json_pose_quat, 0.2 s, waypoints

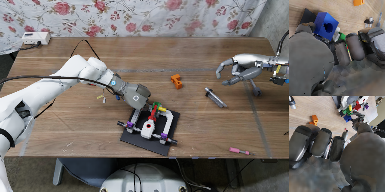R 493 -285 262, -31 66 -68, -95 -22 23, 24, tips -50 -136 238, -48 -169 237, -18 -133 140, 0 -134 138, 15 -145 126. L 525 12 68, 56 -23 -79, -34 -94 4, 34, tips -63 142 220, -64 187 220, -27 150 121, -12 153 121, 8 162 108. Camera 32 1 866, 55 -1 -84, -1 -100 0
{"right": {"position": [0.493, -0.285, 0.262], "rotation": [0.158, -0.688, 0.605, 0.367], "gripper": 0.024, "thumb": [-0.050, -0.136, 0.238], "index": [-0.048, -0.169, 0.237], "middle": [-0.018, -0.133, 0.140], "ring": [0.000, -0.134, 0.138], "little": [0.015, -0.145, 0.126]}, "left": {"position": [0.525, 0.012, 0.068], "rotation": [0.073, 0.934, -0.155, 0.313], "gripper": 0.034, "thumb": [-0.063, 0.142, 0.220], "index": [-0.064, 0.187, 0.220], "middle": [-0.027, 0.150, 0.121], "ring": [-0.012, 0.153, 0.121], "little": [0.008, 0.162, 0.108]}}

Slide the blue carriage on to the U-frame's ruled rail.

{"right": {"rotation": [0.159, -0.689, 0.605, 0.367], "gripper": 0.027, "thumb": [-0.050, -0.137, 0.238], "index": [-0.048, -0.168, 0.237]}, "left": {"position": [0.522, 0.012, 0.069], "rotation": [0.076, 0.932, -0.154, 0.318], "gripper": 0.000}}
